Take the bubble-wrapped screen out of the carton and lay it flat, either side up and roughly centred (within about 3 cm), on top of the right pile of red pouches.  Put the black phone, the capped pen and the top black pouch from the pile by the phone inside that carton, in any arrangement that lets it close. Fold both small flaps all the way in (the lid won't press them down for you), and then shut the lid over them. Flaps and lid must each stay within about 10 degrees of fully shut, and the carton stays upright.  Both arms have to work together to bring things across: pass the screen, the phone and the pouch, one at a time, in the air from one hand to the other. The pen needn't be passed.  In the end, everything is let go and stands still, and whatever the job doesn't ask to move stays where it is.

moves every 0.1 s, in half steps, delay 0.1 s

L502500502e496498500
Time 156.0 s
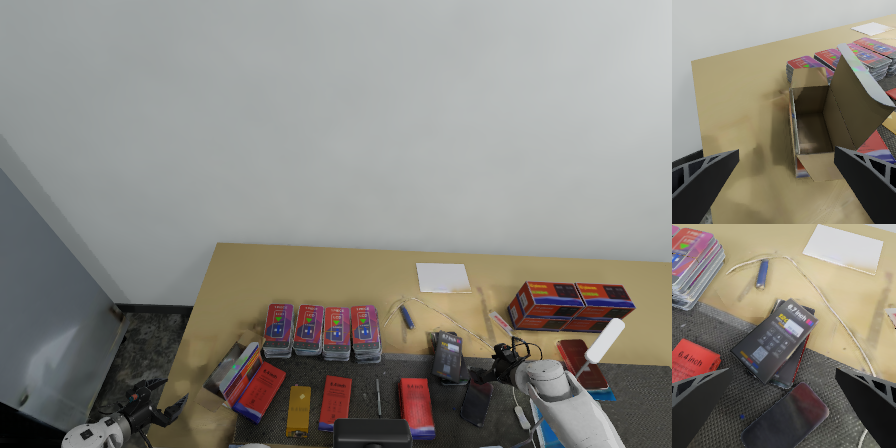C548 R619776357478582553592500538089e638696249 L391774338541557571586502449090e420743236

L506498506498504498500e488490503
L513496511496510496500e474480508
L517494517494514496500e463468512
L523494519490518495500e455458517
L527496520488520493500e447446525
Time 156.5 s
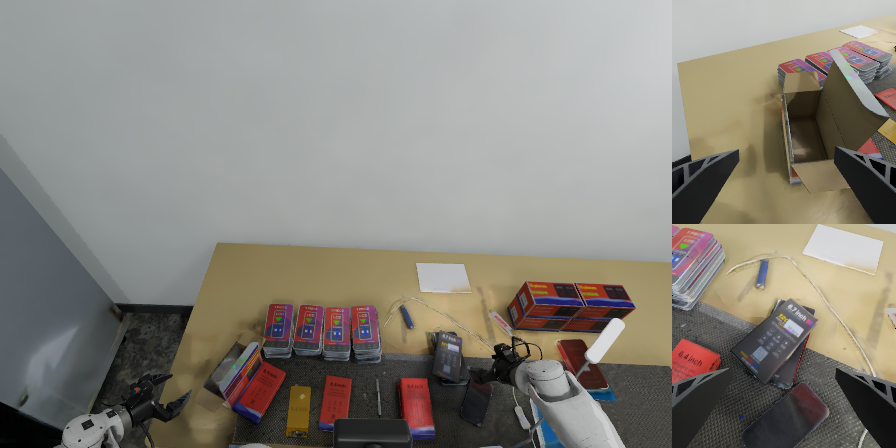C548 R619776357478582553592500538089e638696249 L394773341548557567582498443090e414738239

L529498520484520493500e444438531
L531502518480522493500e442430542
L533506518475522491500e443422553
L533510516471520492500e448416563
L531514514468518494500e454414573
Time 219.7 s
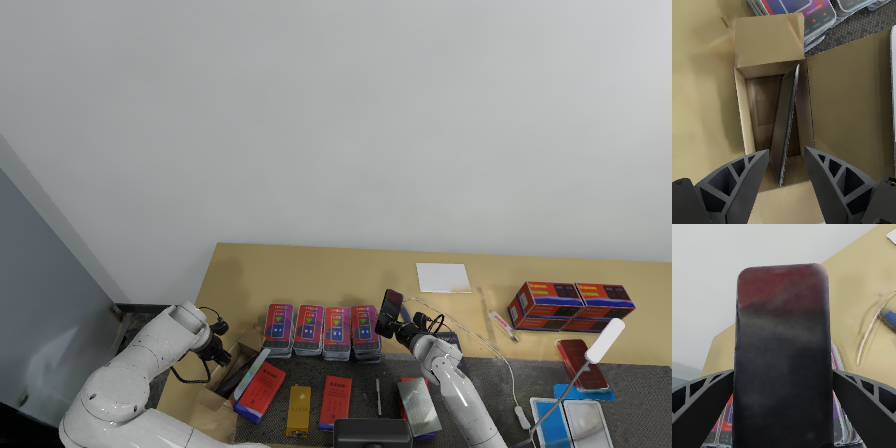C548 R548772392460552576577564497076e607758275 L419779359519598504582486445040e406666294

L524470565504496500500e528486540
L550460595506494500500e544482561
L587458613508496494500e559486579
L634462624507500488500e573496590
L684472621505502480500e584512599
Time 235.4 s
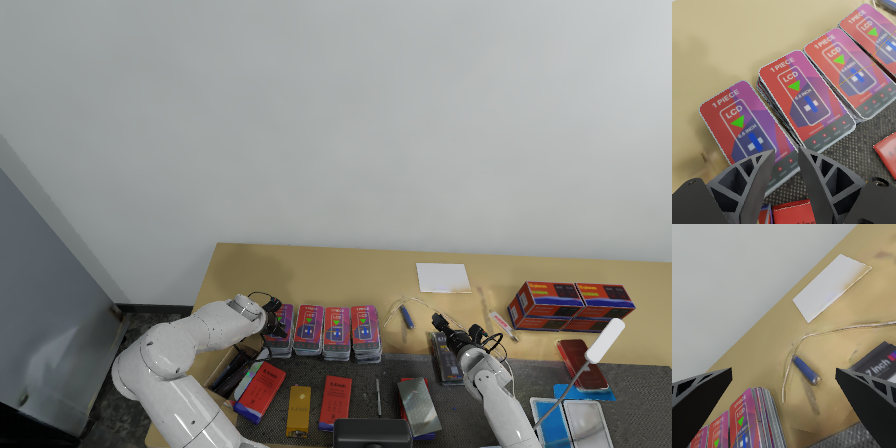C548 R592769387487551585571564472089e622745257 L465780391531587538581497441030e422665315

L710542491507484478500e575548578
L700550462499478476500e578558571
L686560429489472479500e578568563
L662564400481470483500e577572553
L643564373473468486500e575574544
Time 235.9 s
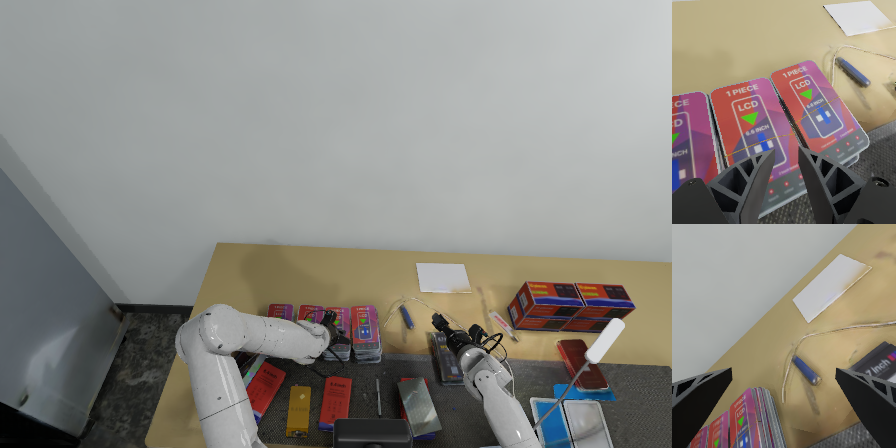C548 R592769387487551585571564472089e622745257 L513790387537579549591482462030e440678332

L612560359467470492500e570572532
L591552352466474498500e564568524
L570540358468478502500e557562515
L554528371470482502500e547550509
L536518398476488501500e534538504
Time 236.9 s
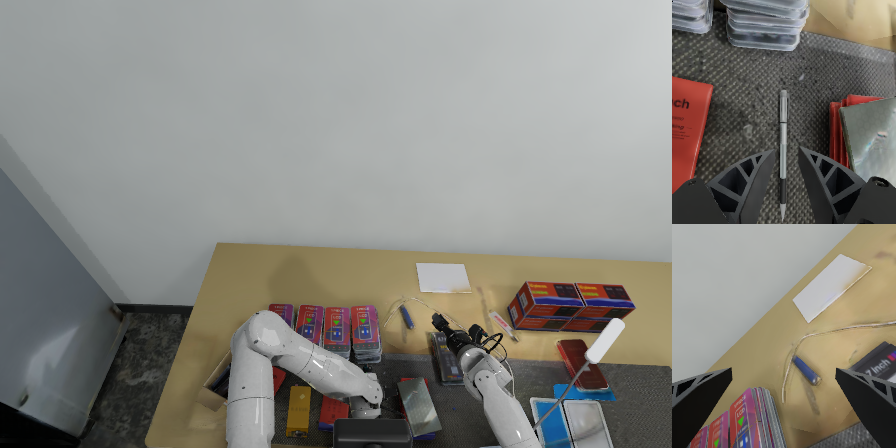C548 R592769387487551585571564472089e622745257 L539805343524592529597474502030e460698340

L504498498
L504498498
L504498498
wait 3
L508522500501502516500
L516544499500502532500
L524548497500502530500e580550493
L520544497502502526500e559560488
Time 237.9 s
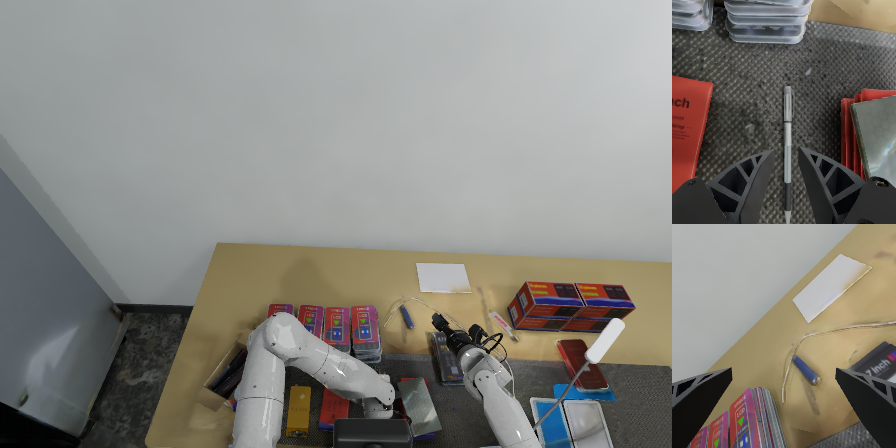C548 R592769387487551585571564472089e622745257 L540810343511595530599488501030e470700340

L514546497499500516494
L514546501499502510494
L502540508498500506495
L500532508e494544492
L498524508e484540493
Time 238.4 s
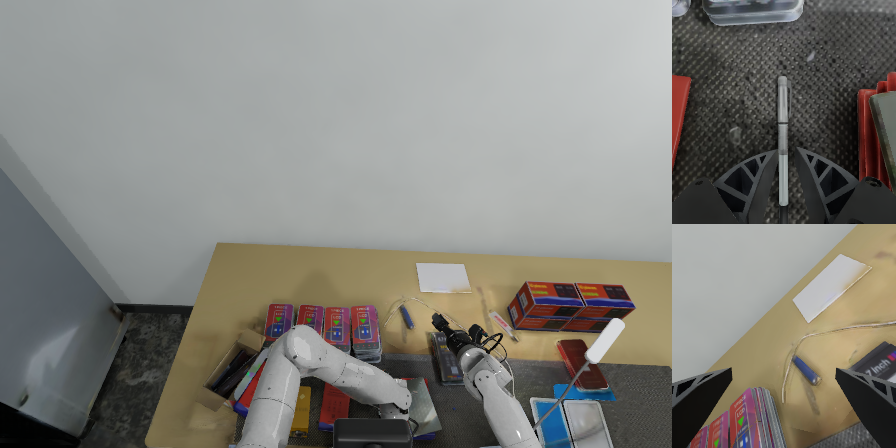C548 R592769387487551585571564472089e622745257 L543820344500596529600500500024e479711337

L496520500
L496508502500500500488
L498502504502500500488
L498502504500500500482
L496504502500500500488e492512498
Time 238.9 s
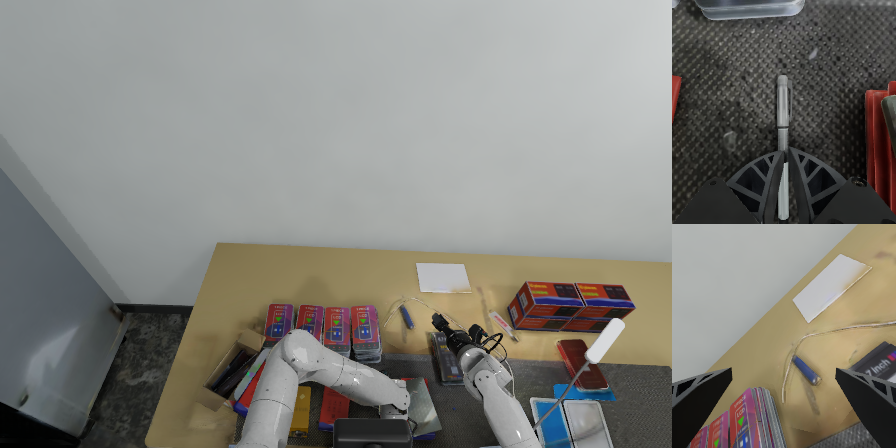C548 R592769387487551585571564472089e622745257 L543822344500596529600500500013e478716337

L488456503501500488495e447484511
L480410501501500476495
L477382511500500470495
L475380514502498470495
L479412513503498478495
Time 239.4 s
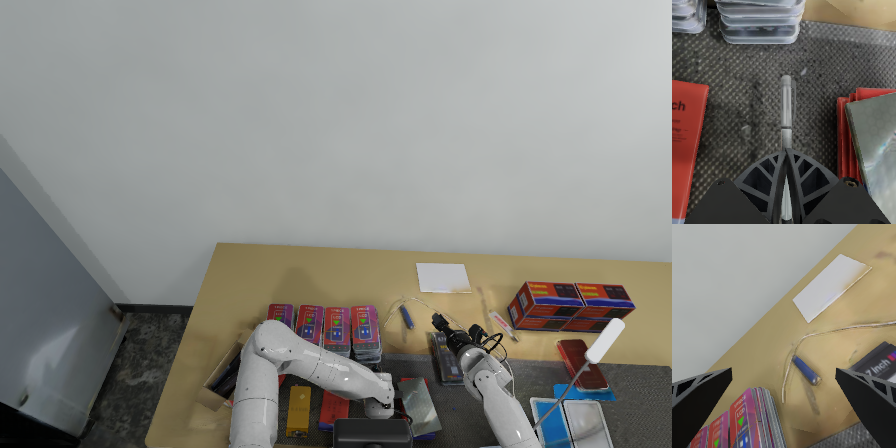C548 R592769387487551585571564472089e622745257 L540805343516594528599483499007e462708339

L485444511501498486495
L492474506500498492495
L496490506
L498498502
hold
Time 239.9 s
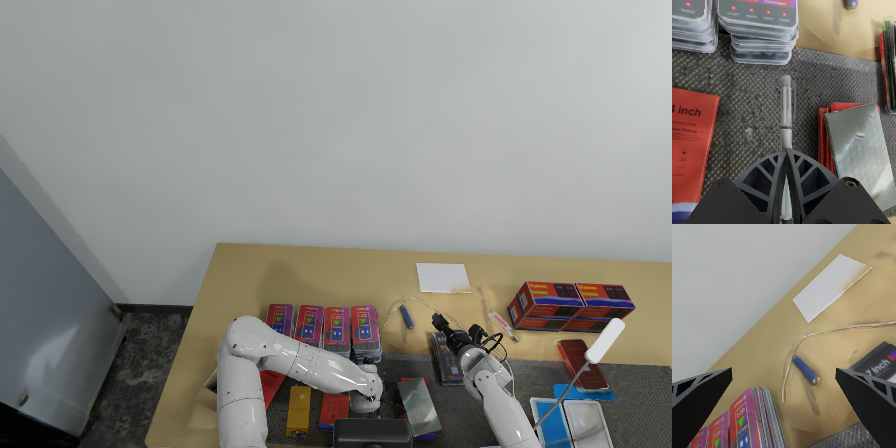C548 R592769387487551585571564472089e622745257 L538795344525592529597474500007e450703338

hold
L500498504
L500498504
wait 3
L498500508502502500494e500496500
L494498526508504500494e494488500
L485496551516506499494e488478499
L478490575522510499494e482466497
L468484594526514500494e476456493
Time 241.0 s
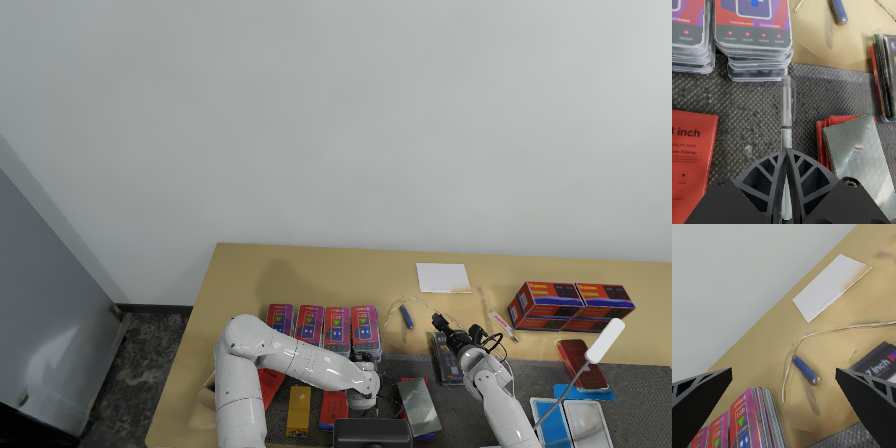C548 R592769387487551585571564472089e622745257 L537794351528590535596473494007e448699338

L456474609530518500494e469446490
L447466615532522502494e465438484
L433460618534524506494e463434480
L419454613533526510494e458430472
L402450604529528512494e454428465
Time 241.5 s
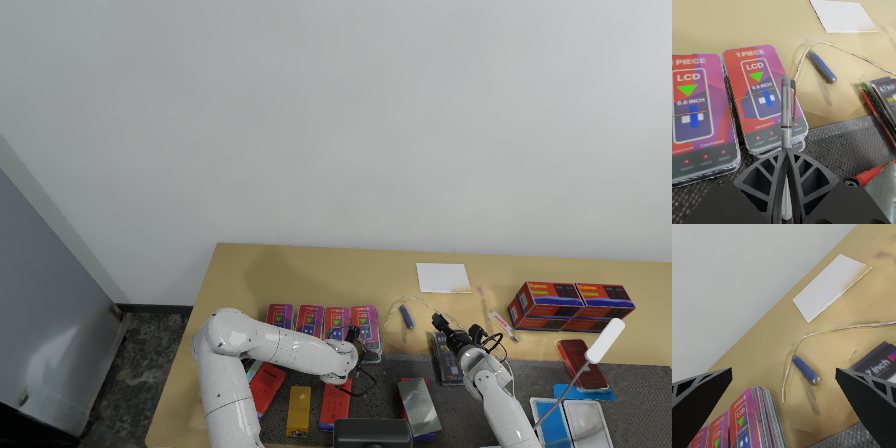C548 R592769387487551585571564472089e622745257 L528787375536579549592477470007e441687335

L385446593523528515494e451426457
L368448576517526519494e451428449
L353448561513524521494e450432443
L340452540505520524494e452440437
L331456520499516524494e452446431
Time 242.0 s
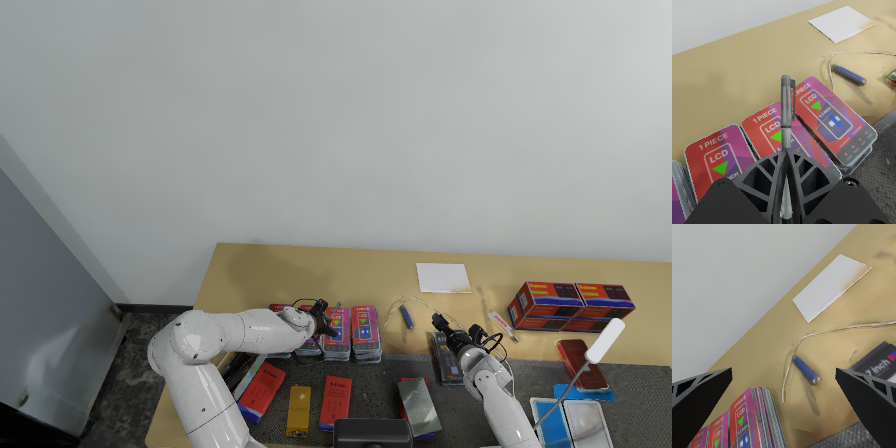C548 R592769387487551585571564472089e622745257 L500776394540576551581496442007e429670324

L328458500493512522494e454454429
L326464478487506521494e456462427
L332468464485502517494e458470426
L343474447481498513494e460480428
L354480437479494511494e464486432
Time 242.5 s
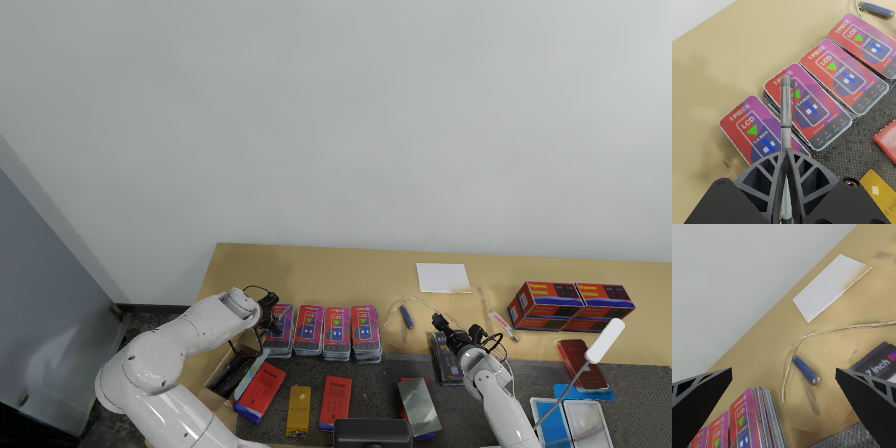C548 R592769387487551585571564472089e622745257 L454768388529589536573504432007e417659305

L374482431478492507494e468492438
L394486430480490503494e471498444
L412490433482490501495e475502451
L430494438482492501494e480504459
L447496451486492499494e484506469
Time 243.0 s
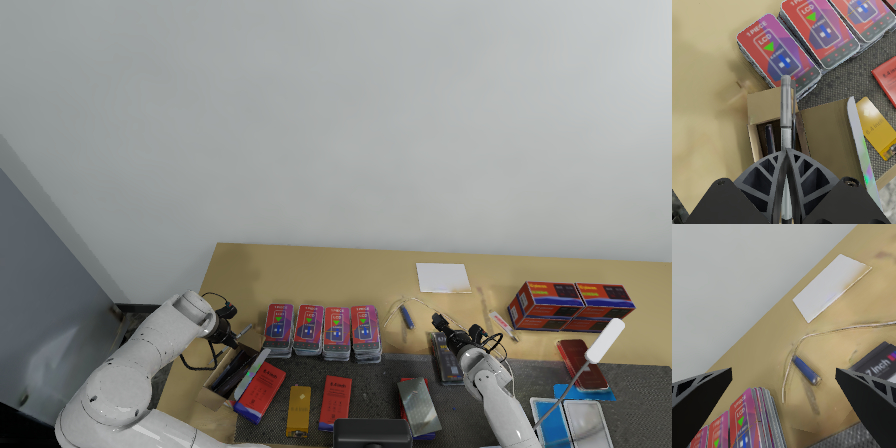C548 R592769387487551585571564472089e622745257 L426766369523596518577494437007e410658292

L464498466492494498494e489504477
L477500479494496500494e493502486
L492500492e498502494
L496500498
hold
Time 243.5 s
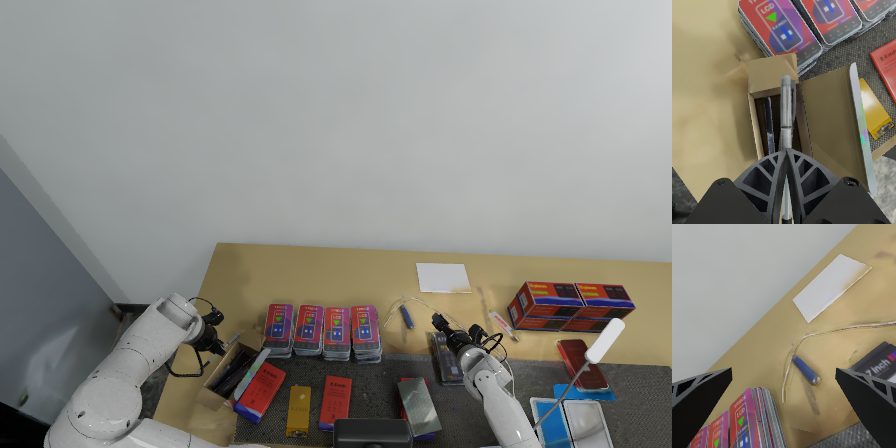C548 R592769387487551585571564472089e622745257 L420765363522597513579489440007e408658287

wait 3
L500518500496500502494
L502536502492500506494
L504548502490500507494
L506548502488502507494
L504548500488500509494
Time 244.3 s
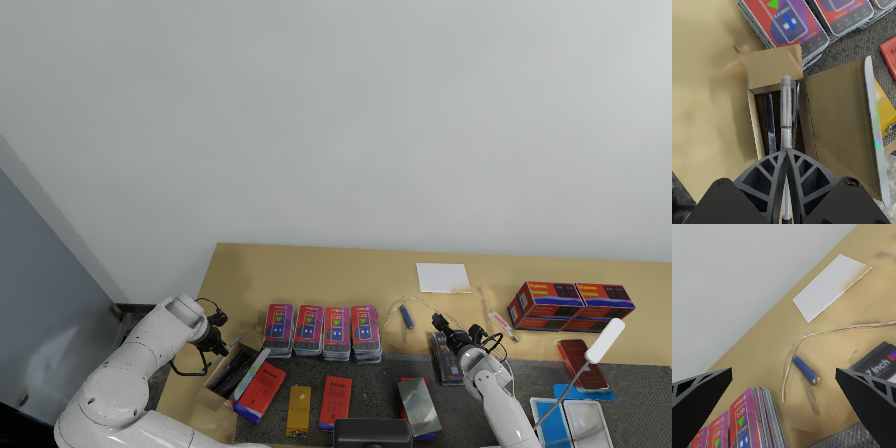C548 R592769387487551585571564472089e622745257 L420770363519598510580490440007e408660292

L504548500490500509494
L504548500488502507494
L504548502488502507494
L506548500488500507494
L504548500490500507494
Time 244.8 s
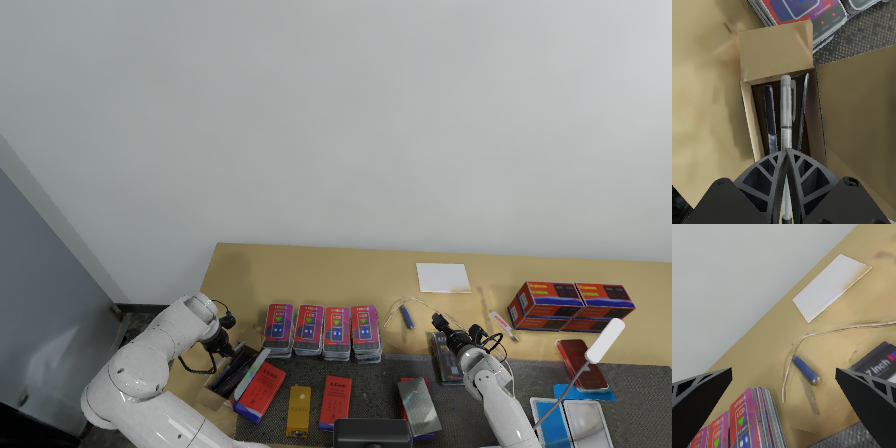C548 R592769387487551585571564472089e622745257 L421783364513599500580490441007e412665304

L504548502492502506494
L506548500492502506494
L506546500494502504494
L506546500
L506548500
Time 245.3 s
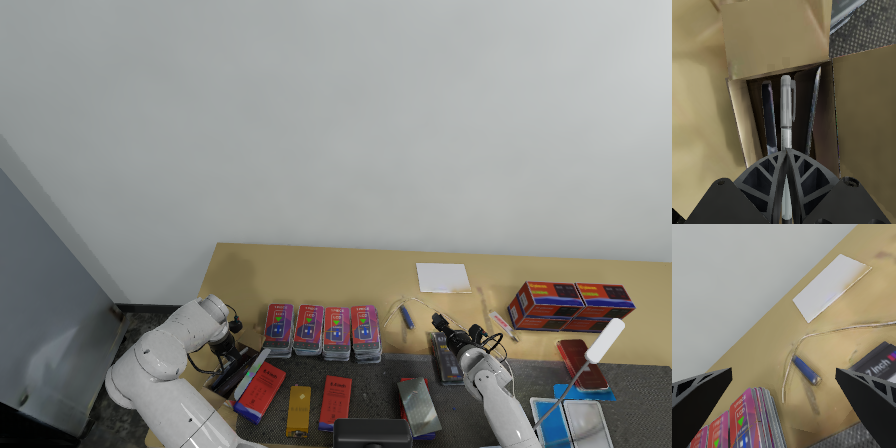C548 R592769387487551585571564472089e622745257 L421794365508600495580490441007e415671313

L506548500
L506546500
L506546500
L506548498
L506548496
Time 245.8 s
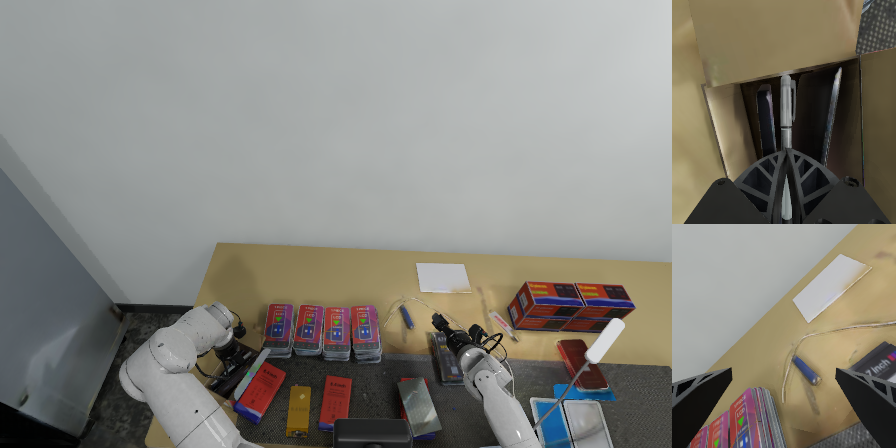C548 R592769387487551585571564472089e622745257 L422804366508600495580490441007e417678318

L506548494
L504546496
L502528496498500500514
L502512498
L504502502500500500506
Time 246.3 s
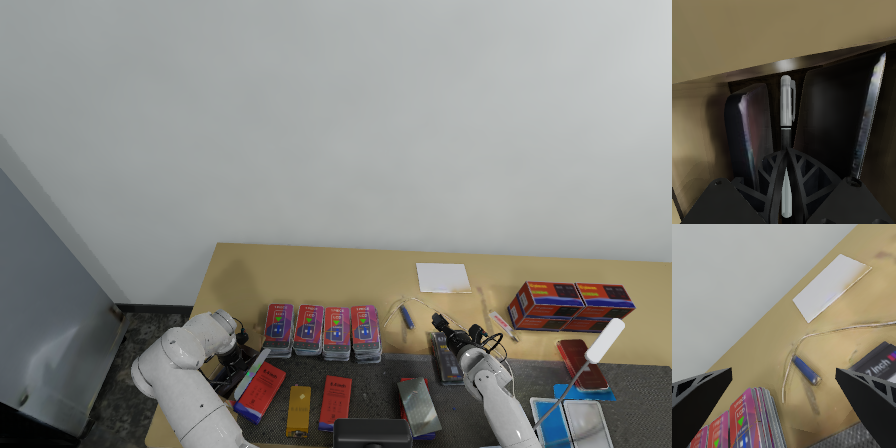C548 R592769387487551585571564472089e622745257 L422814365508600494581490442013e418684321

L504500500
L500454502
L496406506
L491380517
L491378517
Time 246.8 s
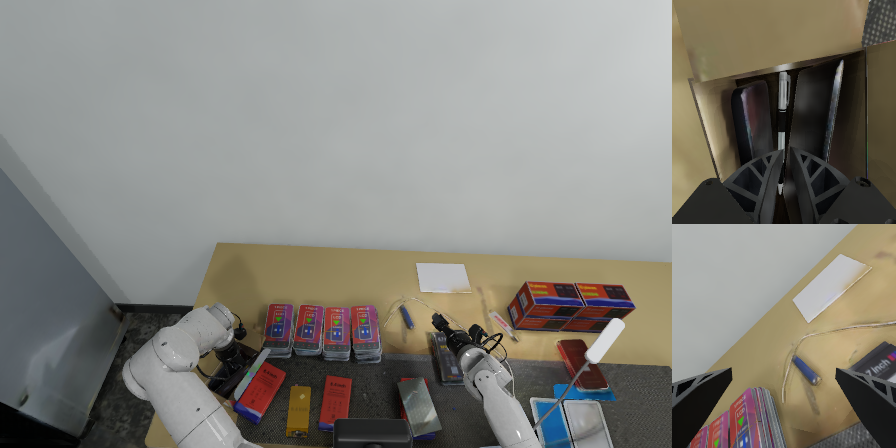C548 R592769387487551585571564472089e622745257 L422805365508599493581490442016e417679319

L495426512
L501474510
L502500496
L500502496
hold
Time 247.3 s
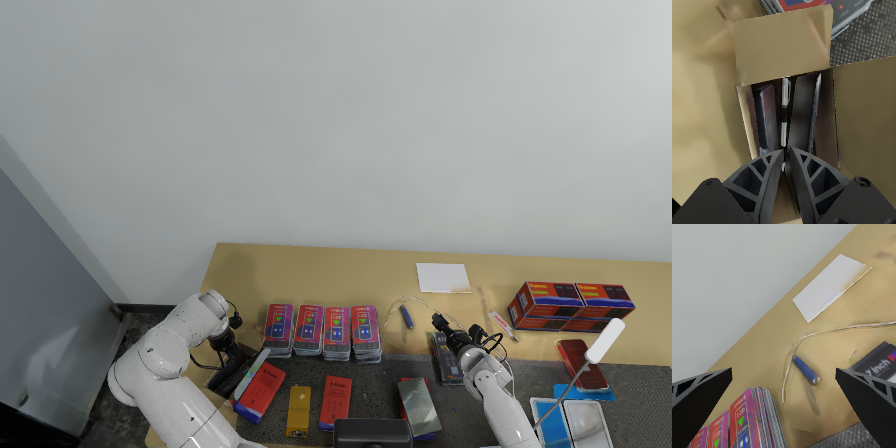C548 R592769387487551585571564472089e622745257 L421790367508600494581490442016e417670314

hold
L517502523502502502500
L533502548504504504500
L546500561504506506500
L530502538502504504500
L530504540502504504494
L535504552502504506494
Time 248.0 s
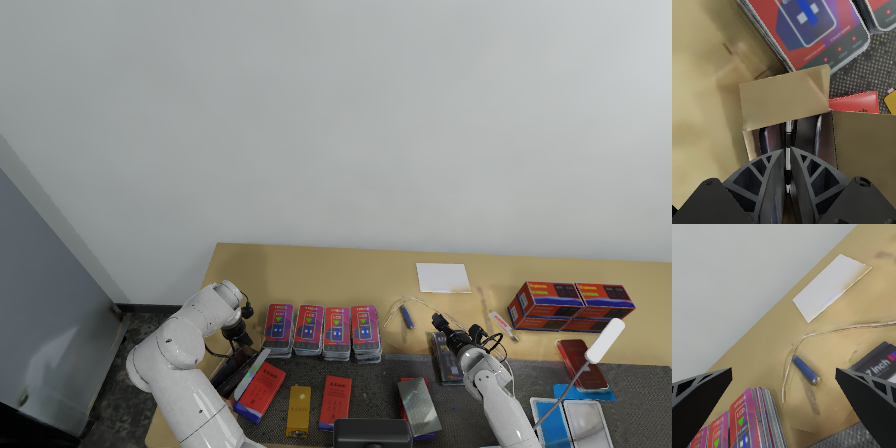C548 R592769387487551585571564472089e622745257 L428790377505600497579494439016e422671319

L546502561504506506500
L530504538502504504500
L526506535502504504500
L531506542
L530510538e544518529
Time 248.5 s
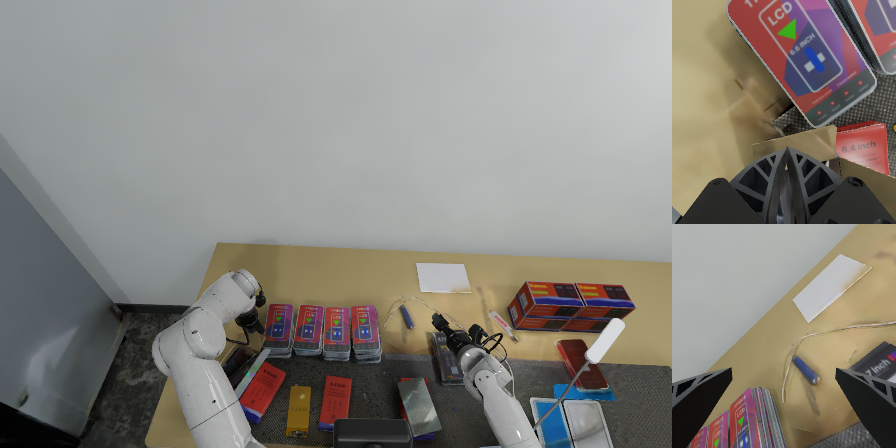C548 R592769387487551585571564472089e622745257 L435790390500600500578500437010e431675327

L520518527e535518524
L507526512
L506530504
L504542498
L504550498
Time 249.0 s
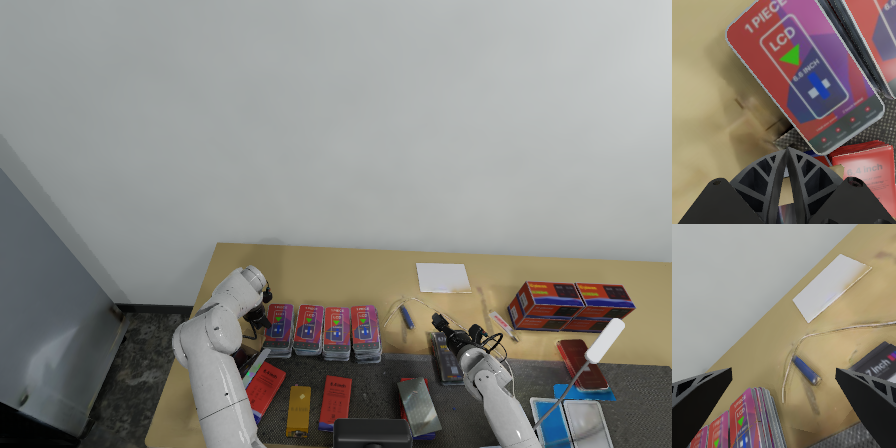C548 R592769387487551585571564472089e622745257 L438795395500600500578500437010e436679332

L497516480
L490476469
L482454469
L480452469
L480470465
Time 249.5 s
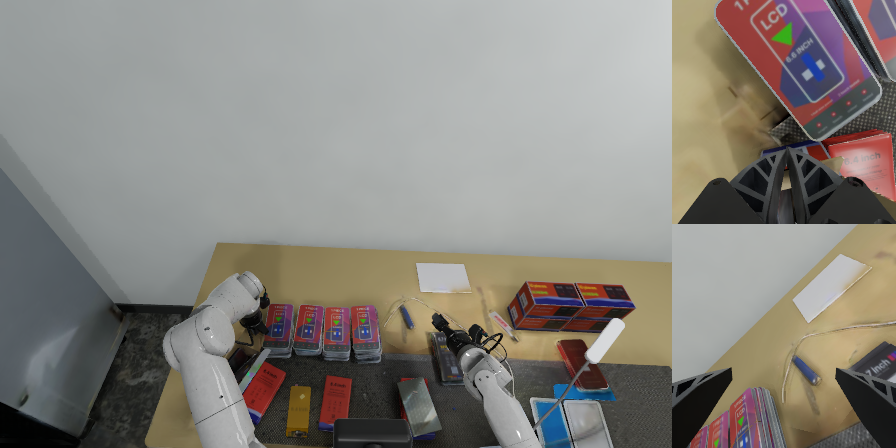C548 R592769387487551585571564472089e622745257 L436794389500600499577499437010e433676329

L480484465
L477502457
L475510453
L479518455
L484522465
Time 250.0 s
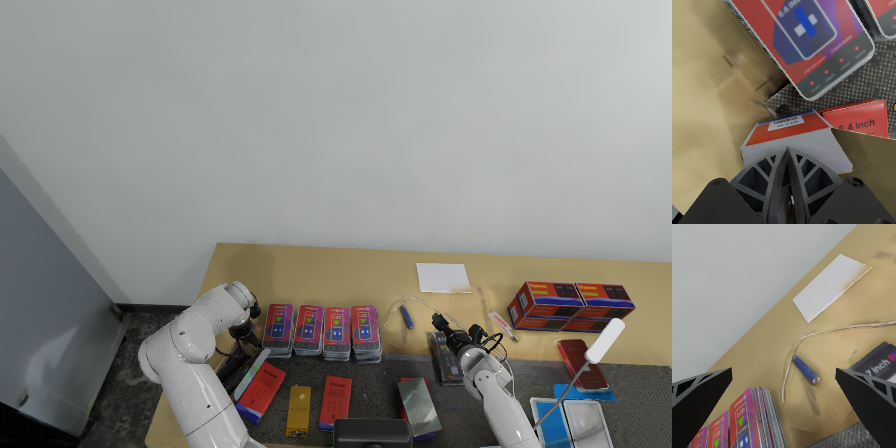C548 R592769387487551585571564472089e622745257 L430792378500600500577500437010e426671322

L486530473
L489536477
L495524482
L499510488
L486496471
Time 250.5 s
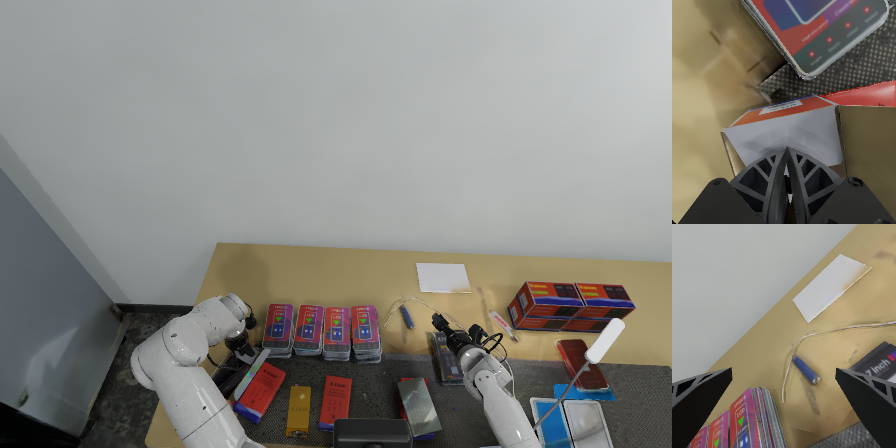C548 R592769387487551585571564472089e622745257 L428798373500600500577500437010e422672320

L473490446
L466486436
L480488461e484478471
L480488461e486478471
L473486448
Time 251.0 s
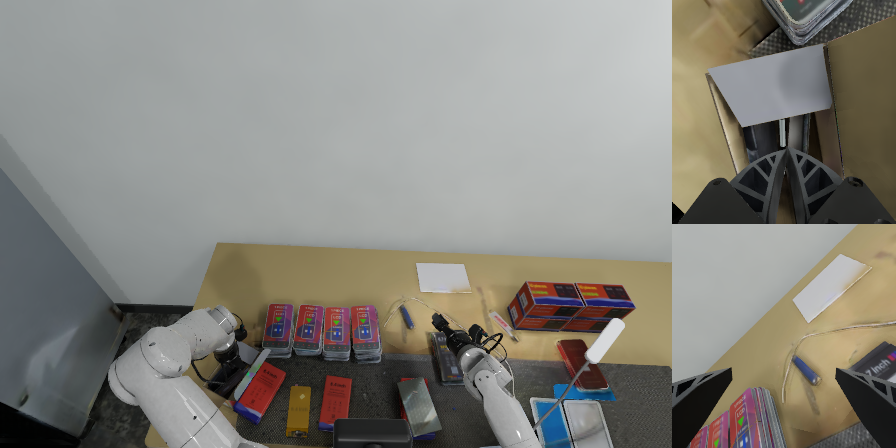C548 R592769387487551585571564472089e622745257 L422797362501600499578499437010e417668314

L468486438
L480488461
L480488461
L473486450
L468486438
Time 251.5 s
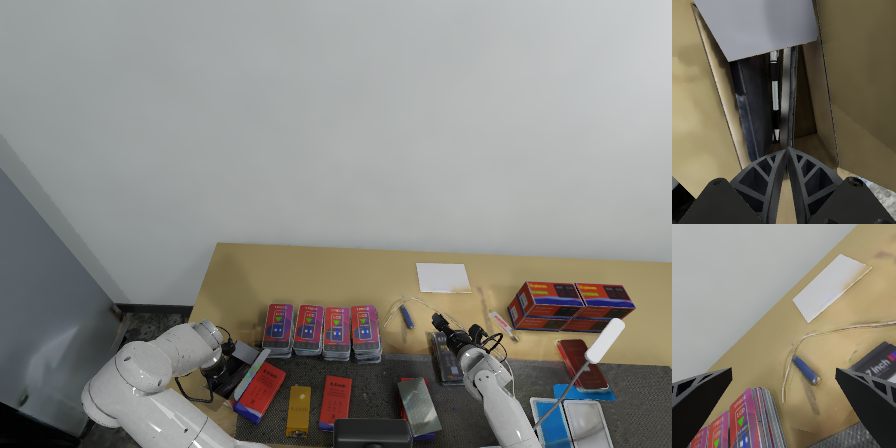C548 R592769387487551585571564472089e622745257 L415794348500600499577500436010e413663303

L482488461
L482488459
L473488448
L470488442
L478492461
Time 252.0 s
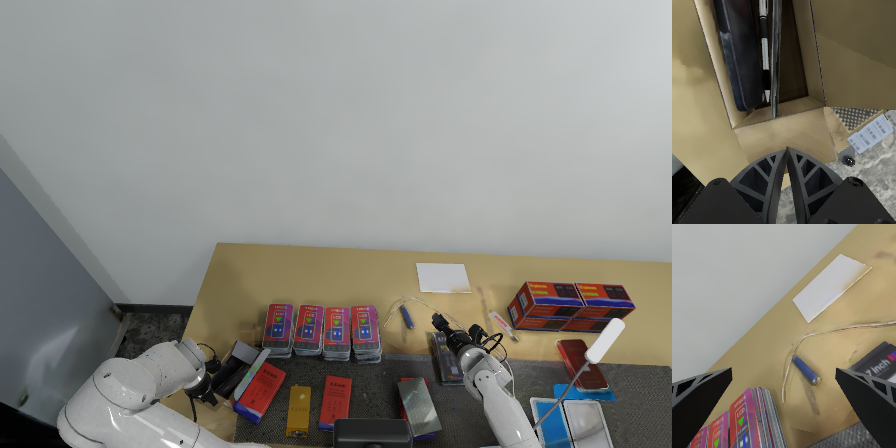C548 R592769387487551585571564472089e622745257 L408791335501600500577499437010e411658294

L484498473
L489508479
L491516481
L495530490
L500542494
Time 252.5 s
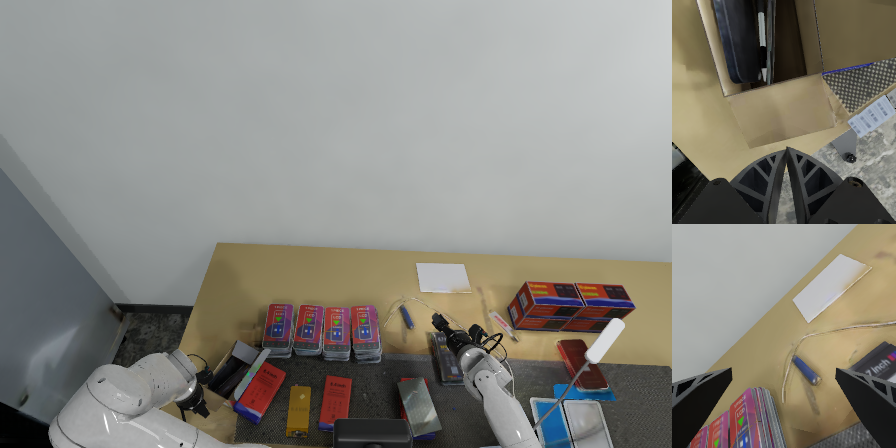C548 R592769387487551585571564472089e622745257 L404792329500600500577500437010e411656291

L502538500
L504532498
L509498513
L516470525
L516458535
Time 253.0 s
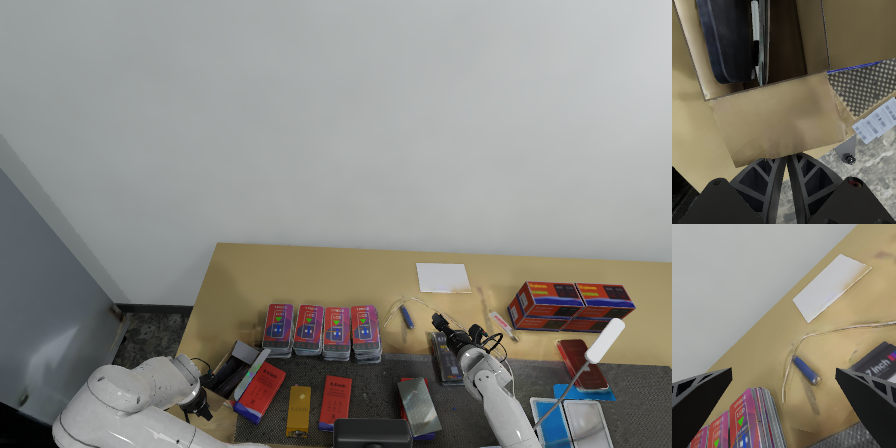C548 R592769387487551585571564472089e622745257 L405799329501600499578499437010e408662293

L514462531
L518474537
L518482541
L523498545
L525512547
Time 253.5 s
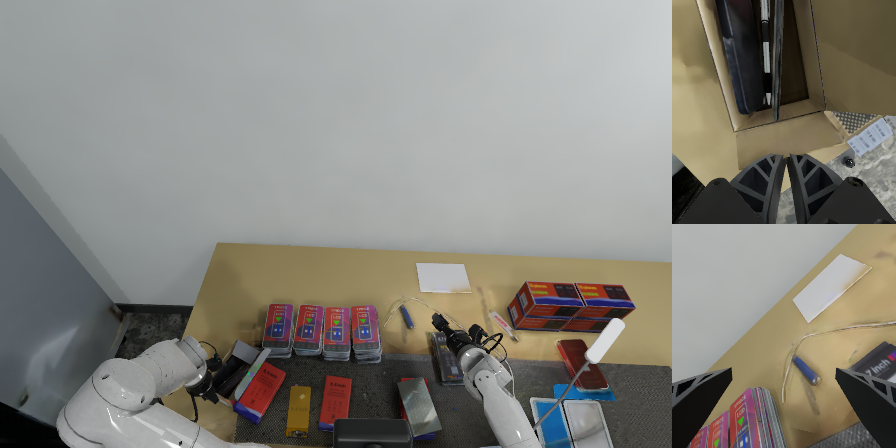C548 R592769387487551585571564472089e622745257 L410791339500600500578500437010e411659295

L522524541
L518530531
L515534521
L513536517
L506524506
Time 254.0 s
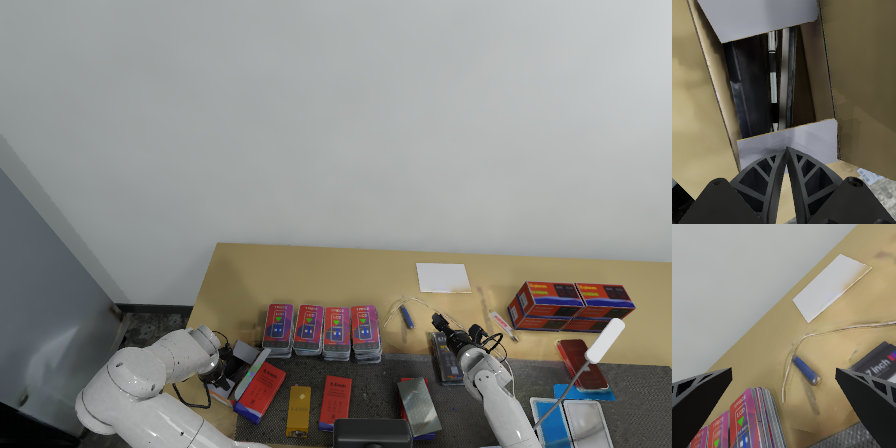C548 R592769387487551585571564472089e622745257 L414796348500600500577500437010e411664302

L502510500
L518458501500502500540
L536414502500502500540
L539402512504502500540e516442459
L531416512504500502540e514454463
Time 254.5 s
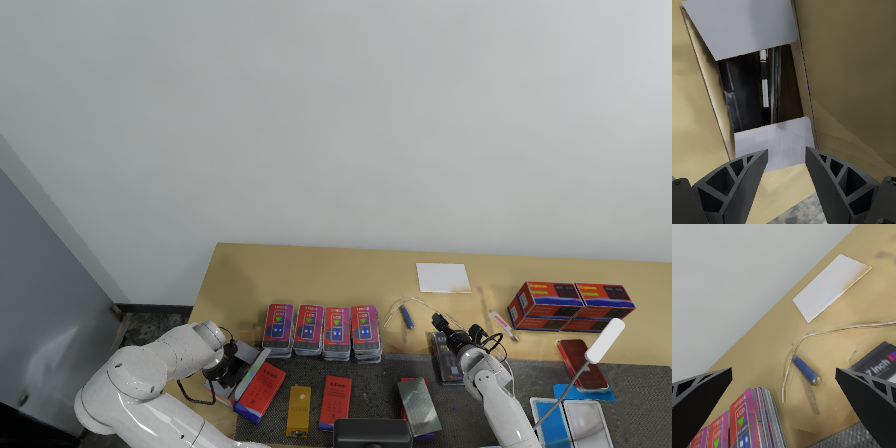C548 R592769387487551585571564472089e622745257 L419788348500600499577499436048e412661300

L518454507502500500536
L506484506502502500520
L500498500500500500506
hold
hold
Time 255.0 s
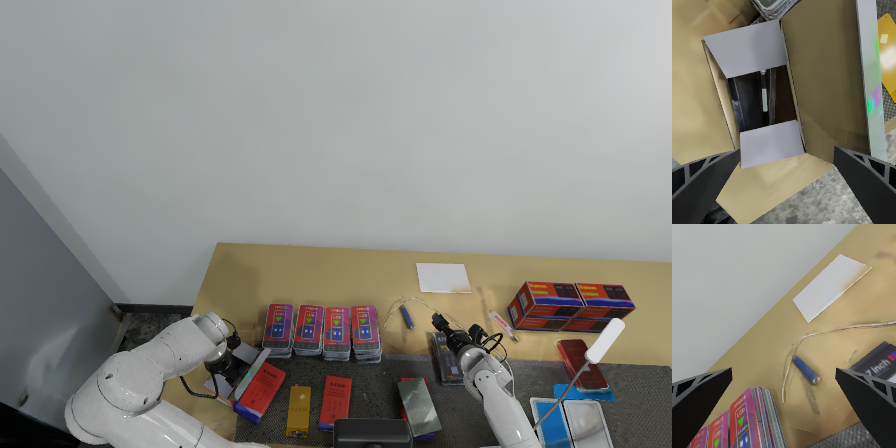C548 R592769387487551585571564472089e622745257 L422780349500600500577500436089e414655296

L516474503
L533450508500502500500
L542460505
L542482493
L539508484
L535520486e515496517
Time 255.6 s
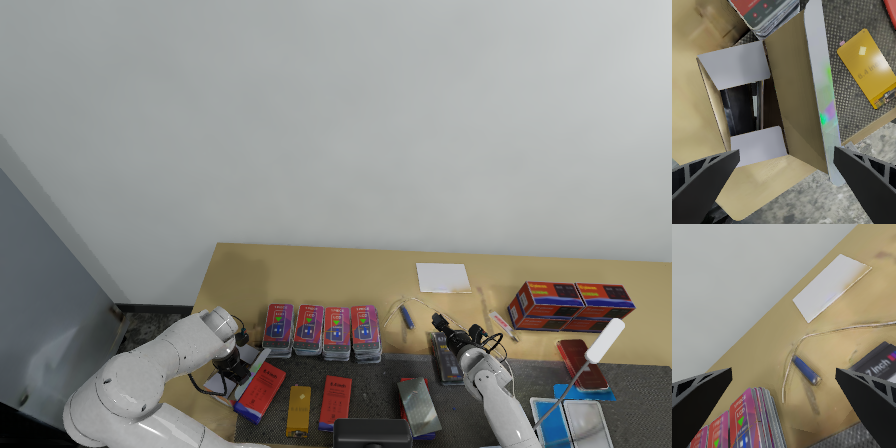C548 R592769387487551585571564472089e622745257 L430774348500600500577500436089e416652294

L523528487e513500523
L510528491
L504536496
L502542498
L500536498
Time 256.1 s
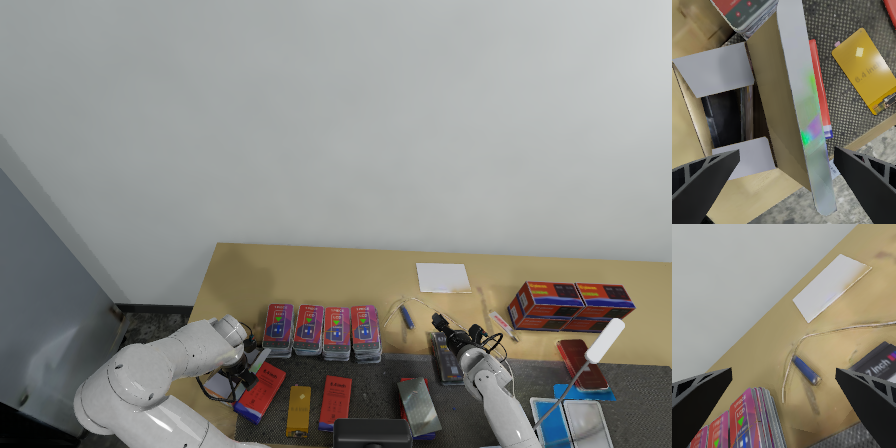C548 R592769387487551585571564472089e622745257 L434781347500600501577500436089e417653299

L500528498
L485502509
L467480518
L454472527
L450472529
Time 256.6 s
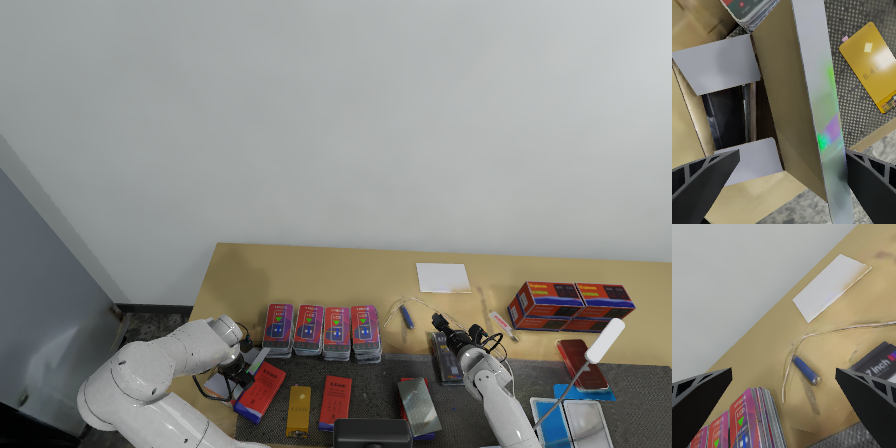C548 R592769387487551585571564472089e622745257 L431783348501600499576499436089e416655300

L454482529
L458490529
L461498524
L463502524
L465508524
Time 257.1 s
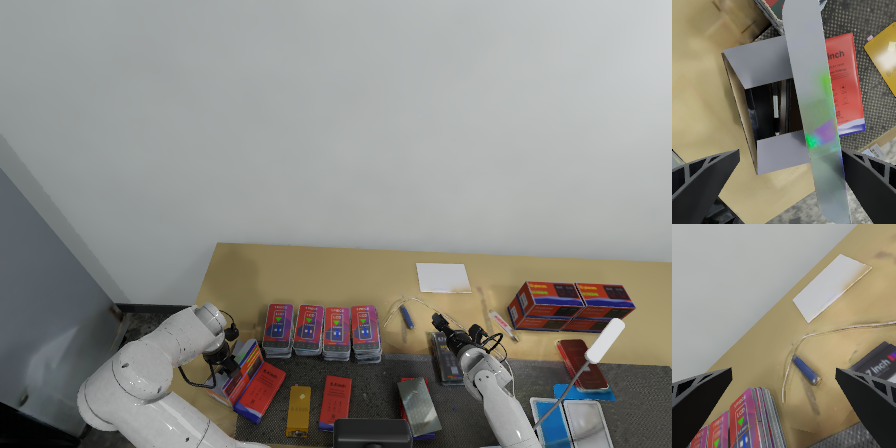C548 R592769387487551585571564472089e622745257 L419779356501600500577500436089e417655301

L465512526
L467518526
L469522524
L473528522
L475532520
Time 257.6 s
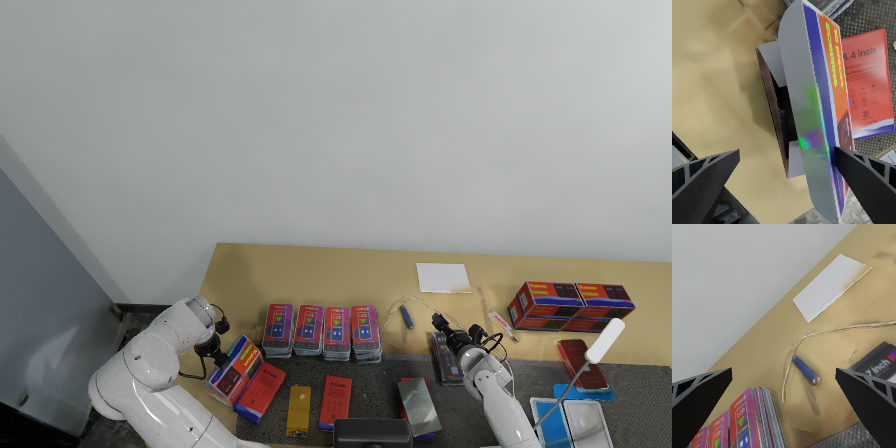C548 R592769387487551585571564472089e622745257 L411782362500600501577500436089e417660306

L479536517
L483538515
L487542513
L491544511
L494540506
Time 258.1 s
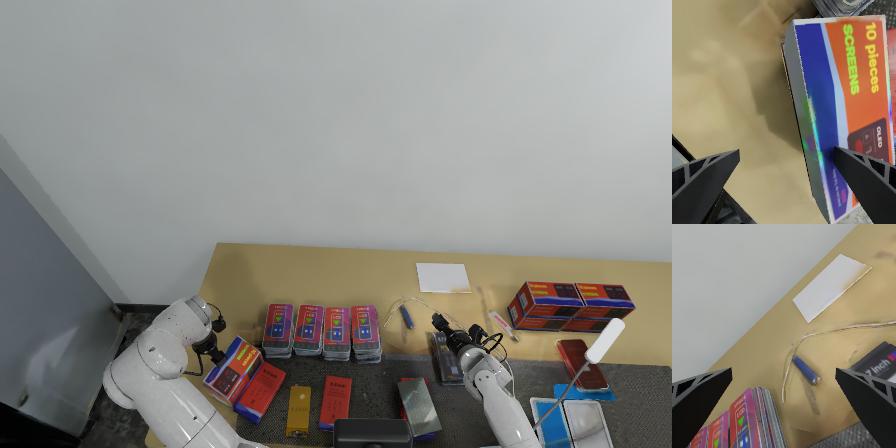C548 R592769387487551585571564472089e622745257 L406790367500600501577500436089e417667312

L498536506
L498530504
L500526504
L500470504
L502416502
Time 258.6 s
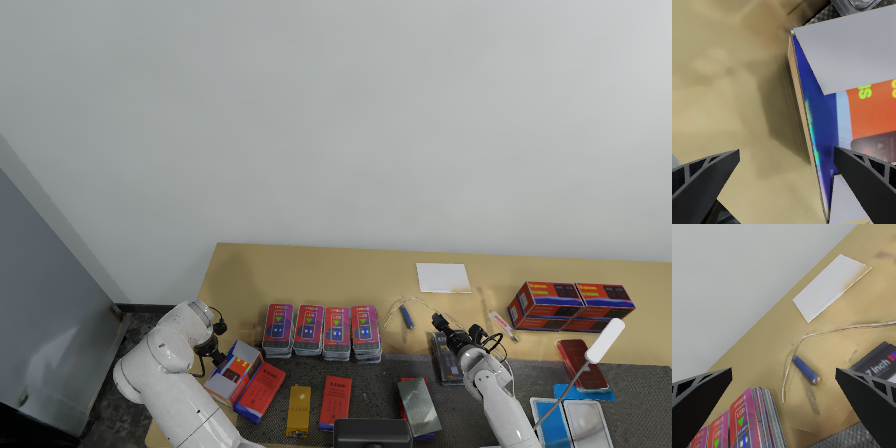C548 R592769387487551585571564472089e622745257 L405797368501600499577499436089e417672315

L501430510
L501474510
hold
hold
hold
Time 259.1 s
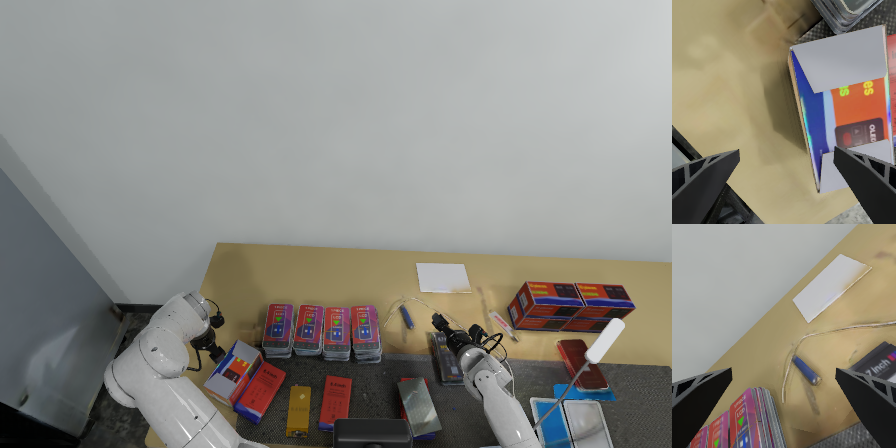C548 R592769387487551585571564472089e622745257 L405787369500600500577500436089e417666312

hold
hold
hold
hold
hold
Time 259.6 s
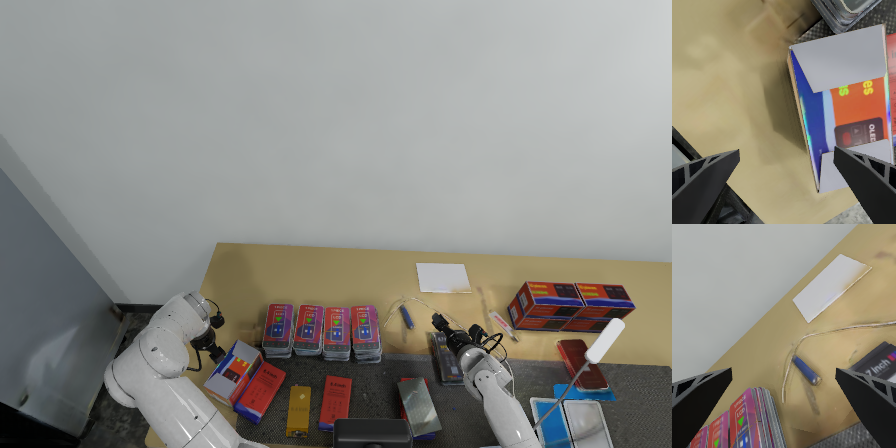C548 R592769387487551585571564472089e622745257 L405787369500600500577500436089e417666312

hold
hold
hold
hold
hold
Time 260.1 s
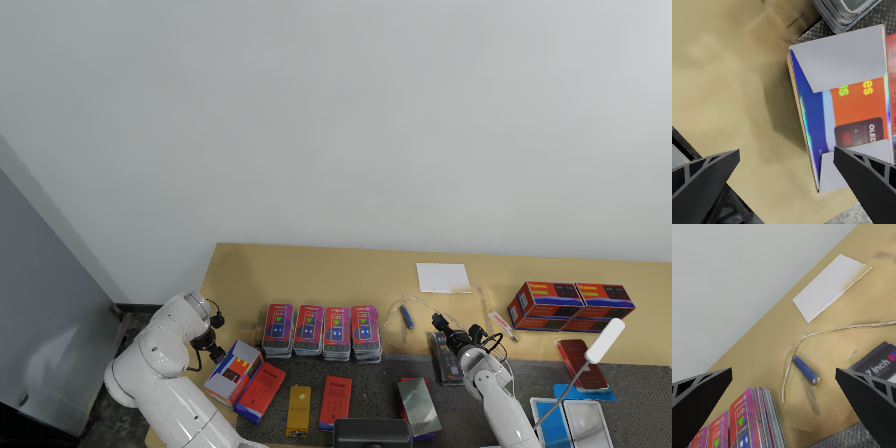C548 R592769387487551585571564472089e622745257 L405787369500600500577500436089e417666312

done
